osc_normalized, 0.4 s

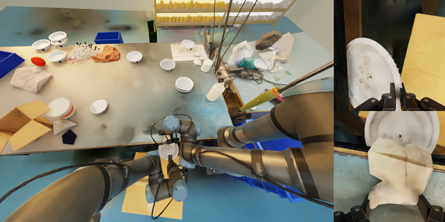R 224 -51 6, 0 0 -100, -18 98 0, 75. L 35 -57 -63, 37 2 -93, -93 -6 -37, 9. Camera 89 7 757, 40 -8 -91, -8 -100 5

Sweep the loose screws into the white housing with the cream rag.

[0.006, 0.007, -0.001, 0.000, 0.000, -0.050, -0.75, 0.000, 0.000, 0.000, 0.000, 0.000, 0.000, 0.99]
